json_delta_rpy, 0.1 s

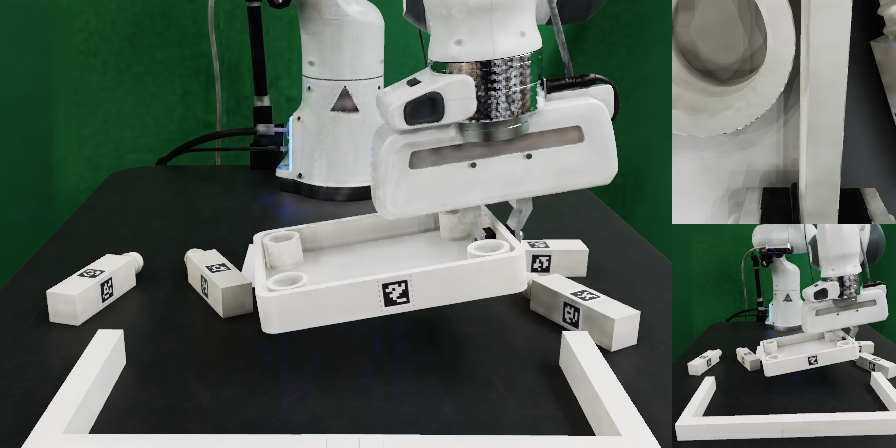R 467 96 89, -1 13 -99, -4 99 13, 7. Camera 1109 -85 315, -95 6 -31, 7 100 0

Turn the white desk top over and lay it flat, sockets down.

{"arm": {"position": {"x": -5.0, "y": -4.2, "z": 9.3}, "rotation": {"roll": 2.7, "pitch": 0.8, "yaw": 4.7}, "grip": 0.00}}
